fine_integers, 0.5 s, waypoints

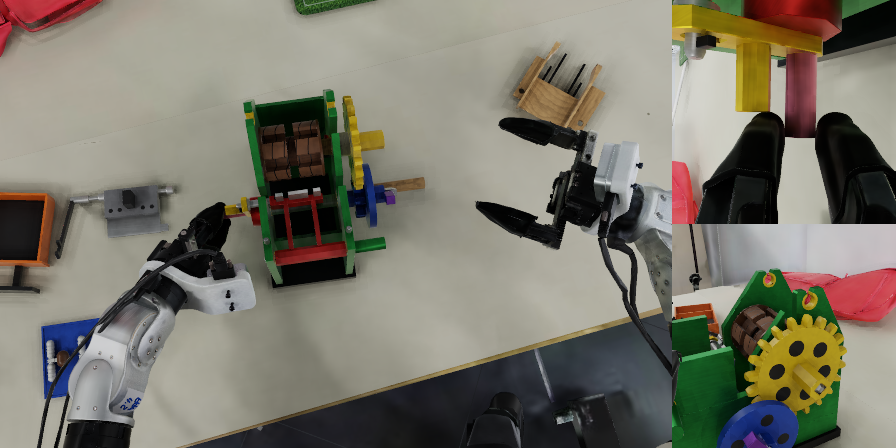R 317 -174 207, 55 83 11, 83 -55 -1, 81. L 381 102 66, 67 -61 -43, -50 6 -87, 10. Camera 149 32 835, 24 -7 -97, -27 -96 0
31652,-17448,20708,-15257,-8030,-16876,8052,38090,10198,6647,-12992,20645,-14910,1046

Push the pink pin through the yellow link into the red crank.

31654,-17444,20714,-15255,-8034,-16867,8122,38068,10100,6630,-12964,20721,-14862,2546
